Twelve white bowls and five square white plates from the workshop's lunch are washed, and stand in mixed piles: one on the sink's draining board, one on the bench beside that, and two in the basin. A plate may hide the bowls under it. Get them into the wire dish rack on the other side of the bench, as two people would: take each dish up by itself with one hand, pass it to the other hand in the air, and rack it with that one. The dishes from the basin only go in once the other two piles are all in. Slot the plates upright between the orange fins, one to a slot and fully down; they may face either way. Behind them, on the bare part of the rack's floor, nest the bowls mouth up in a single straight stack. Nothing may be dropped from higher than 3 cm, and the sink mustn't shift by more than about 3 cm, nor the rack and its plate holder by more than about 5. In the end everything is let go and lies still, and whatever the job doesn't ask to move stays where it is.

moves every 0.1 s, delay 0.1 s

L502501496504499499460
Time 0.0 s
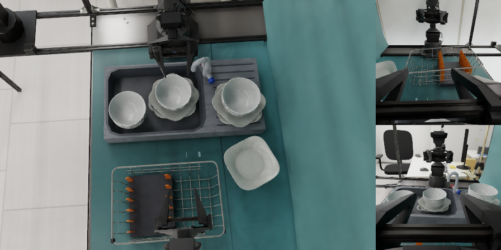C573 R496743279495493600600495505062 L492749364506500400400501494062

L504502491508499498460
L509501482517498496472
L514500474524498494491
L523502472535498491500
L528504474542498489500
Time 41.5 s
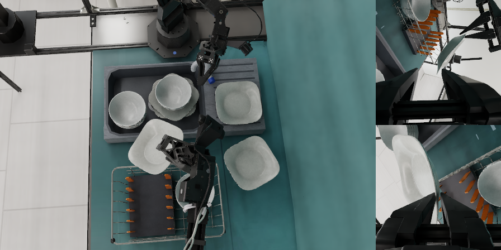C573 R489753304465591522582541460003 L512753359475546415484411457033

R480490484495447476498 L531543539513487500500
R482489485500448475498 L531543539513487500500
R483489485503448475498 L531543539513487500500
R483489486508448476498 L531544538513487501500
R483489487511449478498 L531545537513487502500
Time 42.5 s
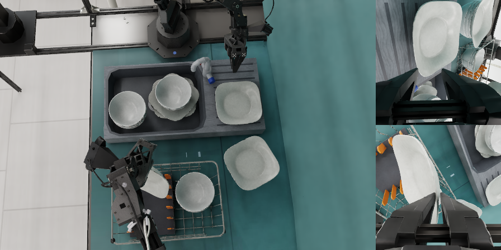C573 R470746295510594532531467589003 L542782384507571430504429429033

R490510489525464496498 L498522499503499503500
R494515493519477499498 L494516499502501503500
R499516495513489500498 L492512500502501503500
R502511497506496500498 L492510502
R502506497 L491510502
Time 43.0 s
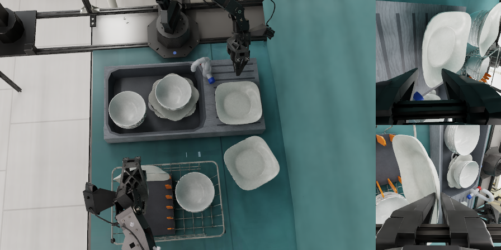C573 R466750293495580559492440580003 L544787384509572432506431428033

R502502497 L491509502501501502500
R502501497 L491509502501501502500
R503500497 L494507502
R502500497 L496504501
R502500498 L498502500
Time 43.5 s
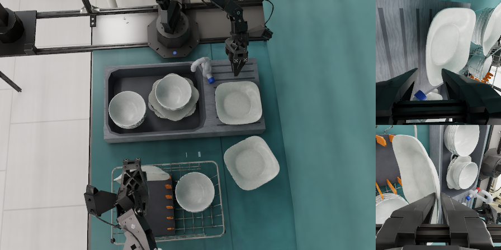C573 R466751292495580560492439579003 L543789384508573432507432427033

hold
hold
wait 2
R499507502499503500498 L502509498500501501500
R499513505498505501498 L504519495500502501500
R499533504497504500498 L504525487
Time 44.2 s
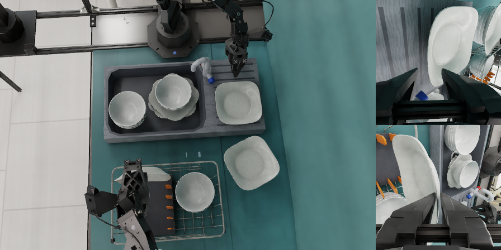C573 R466752292496580560494440579003 L543791384507573432506432427033

R499549502498502500498 L503526479
R499553500498501500498 L502517480500500500486
R499550500 L501510486500500500486
R499538501497500499498 L502503493500500500489
R499529502497500499498 L503500497
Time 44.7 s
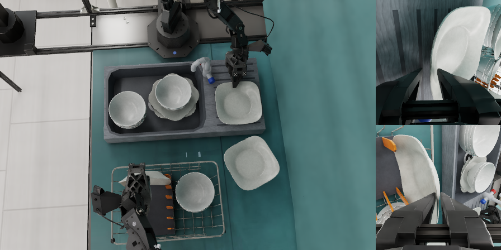C573 R466770292497581558496442581003 L543800377505573432506432427020

R500519502 L503498498500500499495
R500514501498501500498 L504497498
R500509501 L504497499500500499495
R500506501 L503498499
R501505502499501500514 L503498500500499499487
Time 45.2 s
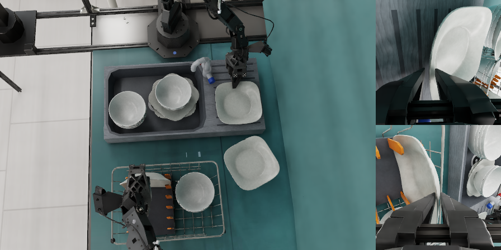C573 R466776292497582557495443582003 L543800376505573432506432427013

R501504502499501500514 L503498500500499499488
R501504502499501500510 L502500501
R501504502 L502501502
R501500500 L502493502499500500500
R502497498 L502487502498500500496
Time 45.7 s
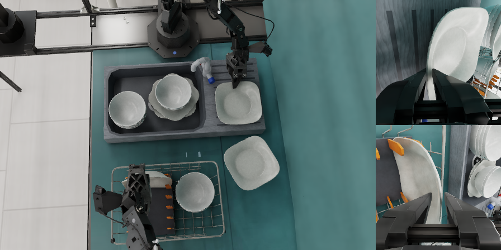C573 R466777292497583556495444582015 L543799376505573432506432427005

R501488492 L501467501494500499496
R501480488 L500451499491501498497
R505467491504506501500 L492437481489509498497
R509460495507512501500 L483434467489517498497
R518454507512524499527 L469442449492527498497
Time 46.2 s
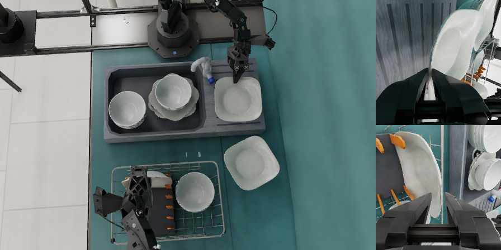C573 R468771289501582557501443582015 L542785374500568426503426432003

R525452517515532497527 L459450438493533499497
R530454526517536493515 L455456433495536500497
R533458530516538491500 L455459433496537501497
R532469530513531491500 L460463439496533501497
R530478529510525492500 L464465446496529501497
